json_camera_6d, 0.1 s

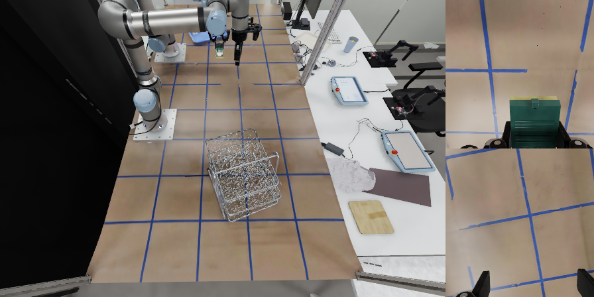R 83 -468 998, 4 49 87, -17 86 -48, 88. L -22 -658 1224, 1 76 66, 100 -2 0, 45. Camera 1005, -1 -49 -87
{"right": {"position": [0.083, -0.468, 0.998], "rotation": [0.985, 0.128, -0.119, -0.171, 0.860, -0.482], "gripper": 0.088}, "left": {"position": [-0.022, -0.658, 1.224], "rotation": [-0.012, -0.655, 0.755, 1.000, -0.016, 0.001], "gripper": 0.045}}

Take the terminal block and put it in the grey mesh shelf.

{"right": {"position": [0.073, -0.495, 1.026], "rotation": [0.925, 0.320, -0.206, -0.377, 0.839, -0.391], "gripper": 0.088}, "left": {"position": [-0.022, -0.658, 1.224], "rotation": [-0.013, -0.655, 0.755, 1.000, -0.017, 0.002], "gripper": 0.005}}
